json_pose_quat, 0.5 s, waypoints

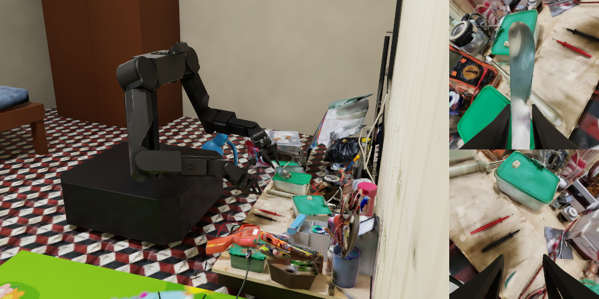R 589 -121 144, 65 36 -67, 68 -66 30, 45. L 593 171 149, 65 -46 -61, -74 -56 -37, 24. Base. Camera 1015 -1577 878, -34 88 -34, 93 36 0
{"right": {"position": [0.589, -0.121, 0.144], "rotation": [0.018, -0.816, -0.409, -0.408], "gripper": 0.045}, "left": {"position": [0.593, 0.171, 0.149], "rotation": [0.030, 0.764, -0.468, 0.443], "gripper": 0.024}, "base": [0.000, 0.000, 0.000]}

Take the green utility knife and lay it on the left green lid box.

{"right": {"position": [0.608, -0.157, 0.112], "rotation": [0.008, -0.903, -0.221, -0.367], "gripper": 0.037}, "left": {"position": [0.599, 0.224, 0.147], "rotation": [0.023, 0.853, -0.287, 0.435], "gripper": 0.000}, "base": [0.000, 0.000, 0.001]}
